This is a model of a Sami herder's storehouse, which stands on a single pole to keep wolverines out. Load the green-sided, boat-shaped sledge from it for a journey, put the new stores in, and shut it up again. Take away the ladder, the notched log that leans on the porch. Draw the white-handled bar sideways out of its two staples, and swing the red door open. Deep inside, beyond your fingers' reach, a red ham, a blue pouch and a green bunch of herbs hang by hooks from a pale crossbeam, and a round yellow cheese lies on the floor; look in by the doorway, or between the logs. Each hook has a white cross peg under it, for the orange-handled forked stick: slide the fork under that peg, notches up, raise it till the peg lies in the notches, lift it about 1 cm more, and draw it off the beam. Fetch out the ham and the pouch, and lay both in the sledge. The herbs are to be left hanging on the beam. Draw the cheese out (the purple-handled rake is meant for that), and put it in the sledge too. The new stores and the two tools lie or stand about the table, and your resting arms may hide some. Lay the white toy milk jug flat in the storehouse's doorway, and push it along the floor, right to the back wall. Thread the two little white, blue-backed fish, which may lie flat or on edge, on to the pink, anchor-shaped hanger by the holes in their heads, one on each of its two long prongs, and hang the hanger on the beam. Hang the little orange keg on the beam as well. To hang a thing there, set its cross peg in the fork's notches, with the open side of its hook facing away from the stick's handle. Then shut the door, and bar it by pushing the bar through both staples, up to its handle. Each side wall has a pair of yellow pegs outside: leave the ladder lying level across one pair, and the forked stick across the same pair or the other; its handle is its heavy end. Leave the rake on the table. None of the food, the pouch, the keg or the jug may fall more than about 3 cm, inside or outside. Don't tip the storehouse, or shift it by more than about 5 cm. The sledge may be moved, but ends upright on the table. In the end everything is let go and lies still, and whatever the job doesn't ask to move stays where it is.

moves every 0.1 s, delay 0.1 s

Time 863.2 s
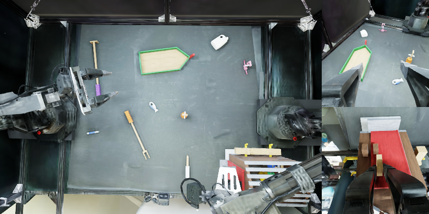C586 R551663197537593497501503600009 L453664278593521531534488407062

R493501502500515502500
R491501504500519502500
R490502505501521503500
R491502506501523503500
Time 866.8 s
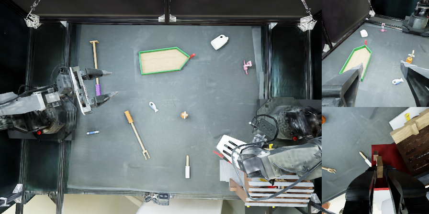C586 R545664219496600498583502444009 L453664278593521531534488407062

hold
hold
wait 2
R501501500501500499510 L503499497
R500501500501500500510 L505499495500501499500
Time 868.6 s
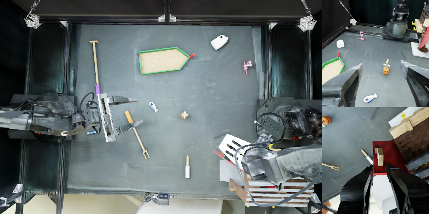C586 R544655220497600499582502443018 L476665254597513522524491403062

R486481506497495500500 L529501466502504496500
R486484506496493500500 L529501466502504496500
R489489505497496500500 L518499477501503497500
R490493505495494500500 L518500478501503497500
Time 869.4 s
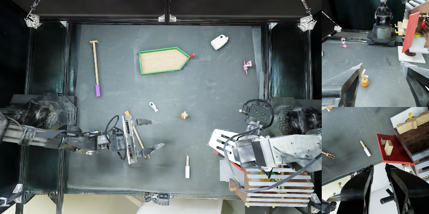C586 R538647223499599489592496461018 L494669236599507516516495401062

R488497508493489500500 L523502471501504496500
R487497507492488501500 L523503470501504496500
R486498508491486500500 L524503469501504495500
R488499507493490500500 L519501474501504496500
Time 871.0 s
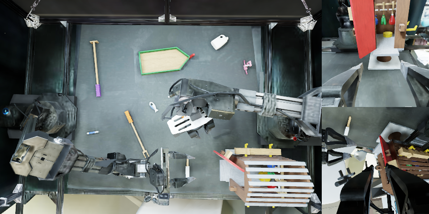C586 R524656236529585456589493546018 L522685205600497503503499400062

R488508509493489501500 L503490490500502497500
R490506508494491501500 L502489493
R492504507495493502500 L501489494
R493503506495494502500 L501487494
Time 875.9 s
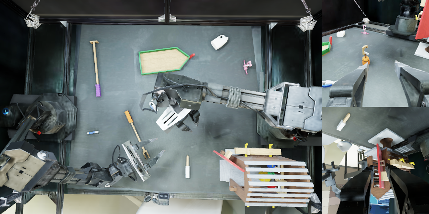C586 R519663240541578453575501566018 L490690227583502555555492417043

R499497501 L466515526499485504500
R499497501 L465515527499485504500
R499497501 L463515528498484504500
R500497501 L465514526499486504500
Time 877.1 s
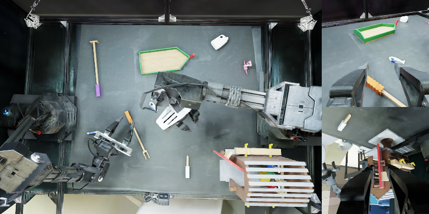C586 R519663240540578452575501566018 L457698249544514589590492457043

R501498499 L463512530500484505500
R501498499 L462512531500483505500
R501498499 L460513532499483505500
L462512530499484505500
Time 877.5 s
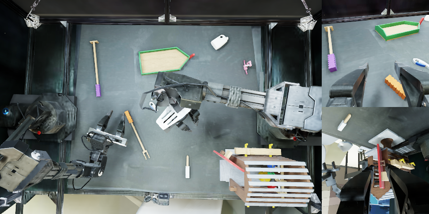C586 R519663240540578452575502566018 L447701256527518595596493474043

L461512530500484505500
L461512530500484505500
R501498500 L462511529500485505500
L471508522501489505500
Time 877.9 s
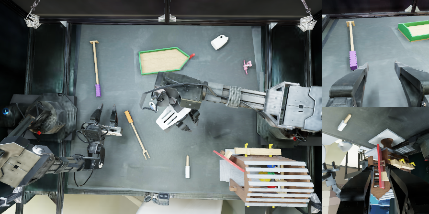C586 R519663240540578453575502566018 L436704263510521597599495491043

L475507519501491504500
L476506518501491504500
L476507518501491504500
L478506516501493504500
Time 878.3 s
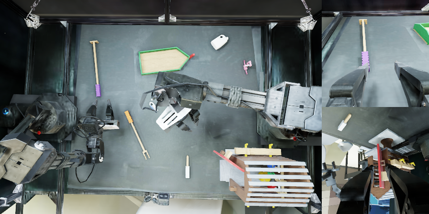C586 R519663240540578453575502566018 L430706268500523597600496501043

L480505514501494504500
L481504513501494504500
L482504512501495504500
L482504512502495504500
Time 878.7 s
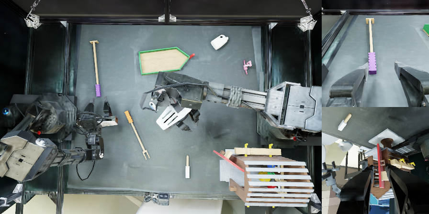C586 R519663240540579453575502566018 L427707270494524597600497507043

L482503512502495504500
L484503511502495504500
L486503510502496504500
L487502509502497504500
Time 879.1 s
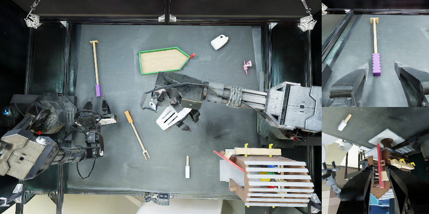C586 R519663240540579453575502566018 L425707271491525596599497510043

L488502507502498504500
L488502507502498504500
L489502507502499504500
L489502507502499504500
L489502507503498504500
L490501507502498503500
L489501507502498504500
L489501507503498504500
L489501507502498503500
L489501507503498504500
L490501507502498504500
L490501506502499504500
L489501507503498504500
L490502507503499504500
L490501506503499503500
L490502506502498504500
L489502507502498504500
L489502507502499504500
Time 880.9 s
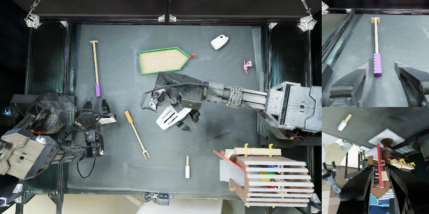C586 R519663240540579453575502566018 L425707272490525596599497511043

L489501507503499504500
L490501506502499504500
L490501506502499504500
L489502507503498504500
L489502506503499504500
L490505508502498504500
L490508509502498504500
L491514512502498504500
L491518514502498504500
L491517514502498504500
L491515513502499504500
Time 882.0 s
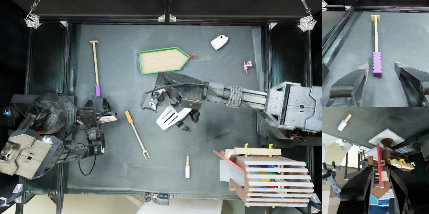C586 R519663240540578453575502566018 L425711274490526596599497512043

L491512512502499504500
L490511512502499504500
L489509512502498504500
L488508512503498505500
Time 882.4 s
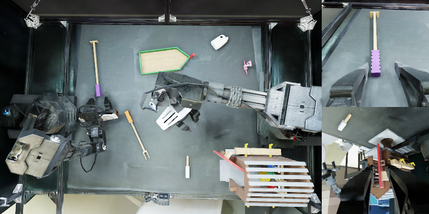C586 R519663240540578453575502566018 L425714276490526596599496511043

L488507513503498505500
L487508514502498505500
L488507512502498504500
L487505509502498504500
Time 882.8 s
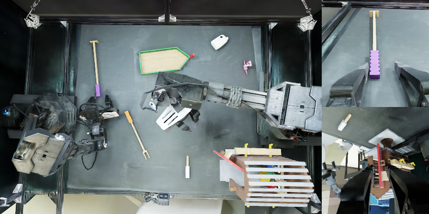C586 R519663240540578453575502566018 L426715278490526596599496512043

L487503507502499505500
L487503507502499505500
L486503507502499505500
L486503507502499505500
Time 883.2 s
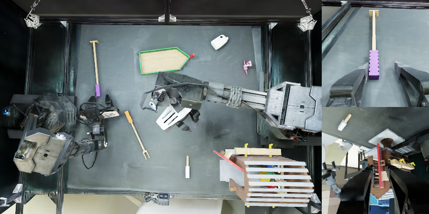C586 R519663240540578453575502566018 L426716278490526596599495511043

L486502507503498505500
L486502507503498505500
L486502507503498505500
L487502507503499505500
L487502507503499505500
L487502507503498505500
L486502507503498505500
L487502507503499505500
L486502507502498505500
L487502506502498505500
L487502506502499505500
L487502506502499505500
L487502507503498505500
L487502507503498505500
L487502506502498505500
L487502507502498505500
L487502507502499505500
L487502507502499505500
L487502506502498505500
L487502506503498505500
L490502505502499504500
L497500502501500501500
L499500501500500500500
L498500501
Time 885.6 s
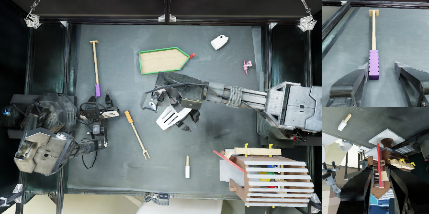C586 R519663240540578453575502566018 L426716278490527596599495511043

L495501503
L493501504501499503500
L492501504502499503500
L492502504502499504500
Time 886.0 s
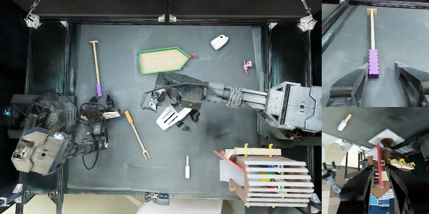C586 R519663240540578453575502566018 L428715277491528596599493511043

L491501504502499504500
L492502504502499503500
L491502504502499504500
L491502504502500504500
L490502505502499504500
L490502505502499504500
L490502505502499504500
L490502505502499504500
L490502505502499504500
L490502505502499504500
L491502504501499503500
L493501503
L493501503
L494501503
L494501503
L494501503
L494501503
L494501503
L494501503
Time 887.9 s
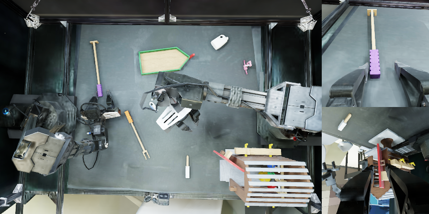C586 R519663240540578453575502566018 L427716277491527596599494511043

L495501502
L496501502
L498501501
L498501501
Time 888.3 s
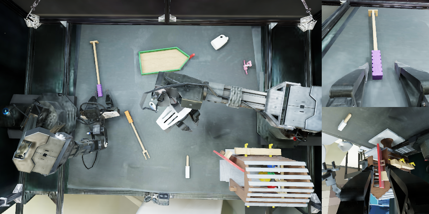C586 R519663240540578453575502566018 L426716278491527596599495511043

L498501501
L498501501
L498501501
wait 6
L499500500
L498500501501500501500
L496500502501500502500
L495500503501500502500
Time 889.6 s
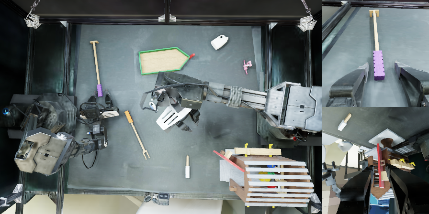C586 R519663240540578453575502566018 L425716278490526596599496512043

L493500504502500503500
L493501504502499503500
L496501503
L498500502
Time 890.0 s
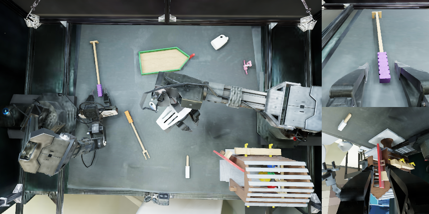C586 R519663240540578453575502566018 L423716279489524596599499512043

hold
hold
hold
L500499500500500500460
L500499500500500500460
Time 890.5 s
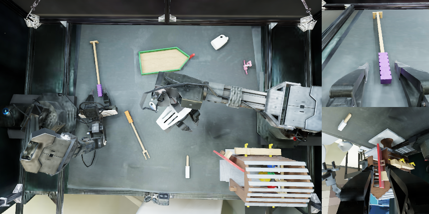C586 R519663240540578453575502566018 L423716280488524596599500512036

L500499500500500500472
L500499500500500499485
L500500500500500500485
L500499500500500500485
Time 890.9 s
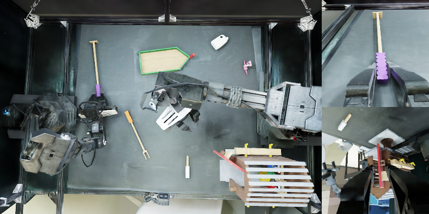C586 R519663240540578453575502566018 L423716280488523596599500512016

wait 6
L501494500
L500489500
L502477499
L502468498500502500490
L510463489500509499490
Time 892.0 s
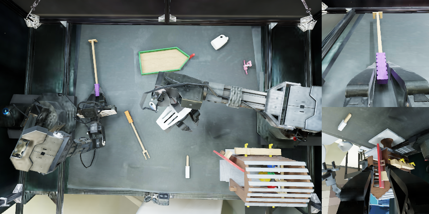C586 R519663240540578453575502566018 L423711280488523597599500512016

L517462480499515500490
L525464471499521500490
L527466468499523500490
L528469467499524499490
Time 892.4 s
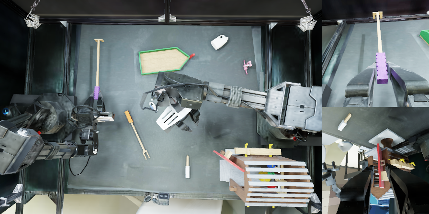C586 R519663240540578453575502566018 L428699274504524597600501496016

L529470467500524499490
L530472467500524499490
L530473466500524500490
L531476465499525499490
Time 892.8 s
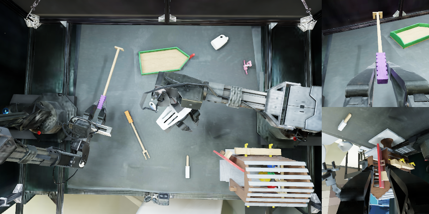C586 R519663240540578453575502566018 L436689264530524592595502469016

L531478464498525499490
L524485472498517499490
L524486471498517499490
L528485467498520499490
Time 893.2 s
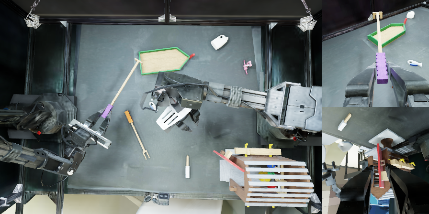C586 R519663240540578453575502566018 L444683256550525583585503448016

L523488472498517498490
L523489470498518498490
L527488466499521499490
L531487461499524499490
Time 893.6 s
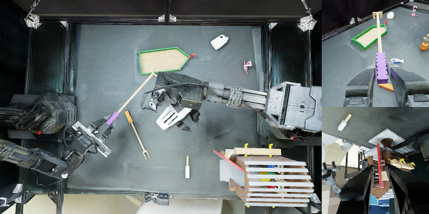C586 R519663240540578453575502566018 L450680249565526571574502432016

L532488459499525499490
L532489457498526499490
L533490456498526499490
L532492457498526499490
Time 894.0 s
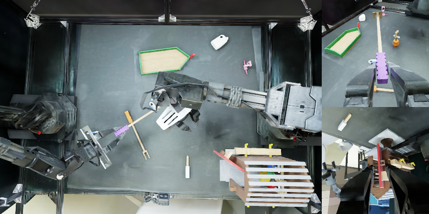C586 R519663240540578453575502566018 L459678237582528550552503415016

L532493460498525498490
L532496461499525498490
L531498461499525499490
L531501460499525499490
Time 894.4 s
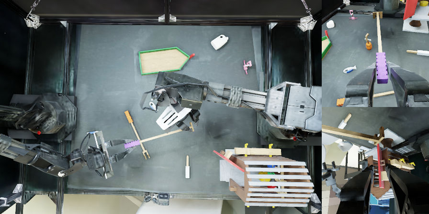C586 R519663240540578453575502566018 L468678227592529528529501404016

L530505460499525500490
L531505462500523500490
L531505465500521499490
L524501475501514498490
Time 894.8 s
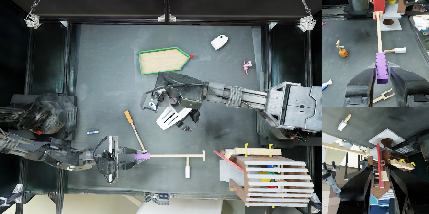C586 R519663240540578453575502566018 L477680217595530502502499400016

L523500483501508499490
L524497486500505499490
L525496488500503499490
L519496491
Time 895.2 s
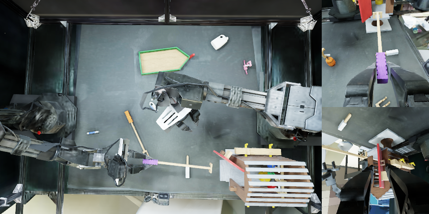C586 R519663240540578453575502566018 L484682211595530490490500401016

L517496492
L516495492
L516495493
L516494493
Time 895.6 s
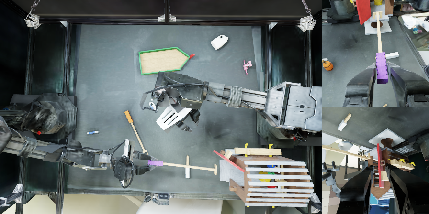C586 R519663240540578453575502566018 L488683210595531490489500401016

L515494494
L515494494
L515494494
L512494494
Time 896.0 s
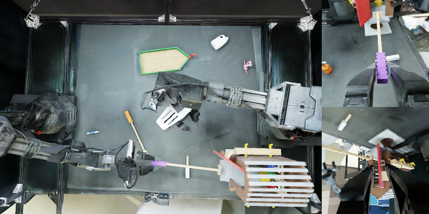C586 R519663240540578453575502566018 L491683210595531490489500401016

L509493493
L507494494
L507494495
L507493495
L507494495
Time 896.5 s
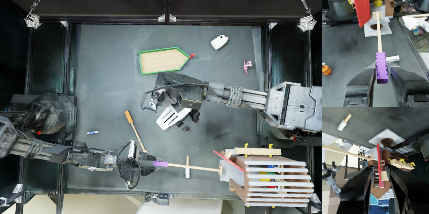C586 R519663240540578453575502566018 L492683210595531490489500401016

L505495496
L504496497
L504496497
L504496497
L504496497
L504496497
L504496497
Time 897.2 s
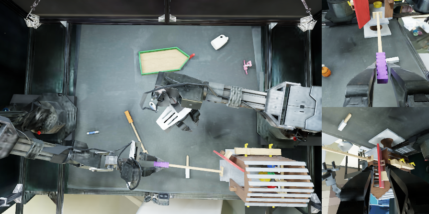C586 R519663240540578453575502566018 L493682209595530489489500401016

L503497498
L502499499
hold
hold
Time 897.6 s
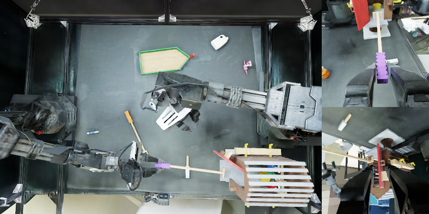C586 R519663240540578453575502566018 L494682209595529489489500401016

hold
L502498499
L505500500
L510501500500501500490
L515501500
L519500499
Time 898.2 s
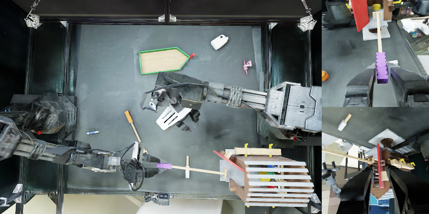C586 R519663240540578453575502566018 L496682208595529488488500401016

L521500498501501500490
L524499497
L525499497
L526499496
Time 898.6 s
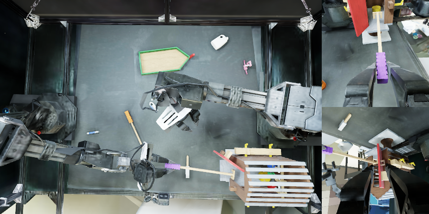C586 R519663240540578453575502566018 L504682208595530488487500401016

L525499496
L517497497
L515497498
L515497497
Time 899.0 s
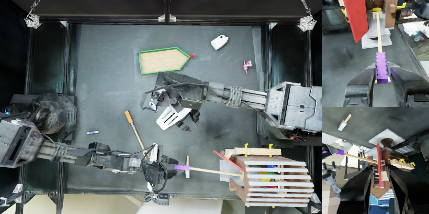C586 R519663240540578453575502566018 L511683207595530488487499401016

L515497498
L510498499
L509496500
L509496499
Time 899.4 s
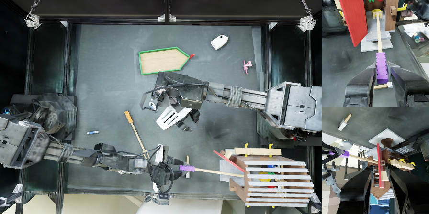C586 R519663240540578453575502566018 L515683206595530488487500401016

L509497499
L509497499
L509497499
L508497499
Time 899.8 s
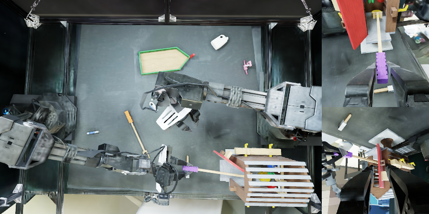C586 R519663240540578453575502566018 L518683206595530487487500401016

L506496500
L503496500
L501496501
L500496500
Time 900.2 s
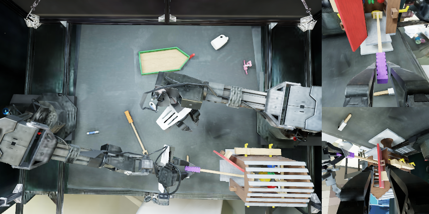C586 R519663240540579453575502566018 L520683205595530487487500401016

L500496500
L500495500
L500496500
L500496500
L500496500
L500496500
L500496500
L500496500
L500496500
L500496500
L500496500
L500497500
L500497500
L500497500
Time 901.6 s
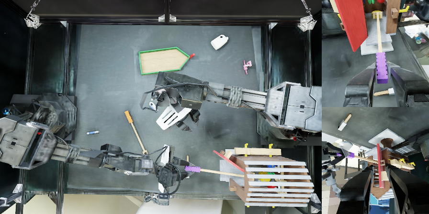C586 R519663240540579453575502566018 L520683205595530488487500401016

L501498500
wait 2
L501499500
L502499500
L505499500
L507500501
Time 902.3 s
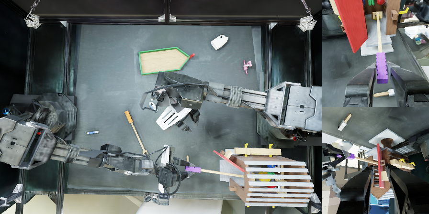C586 R519663240540579453575502566018 L521682205595529488487500401016

L508501502
L508503502
L505507500
L502510500
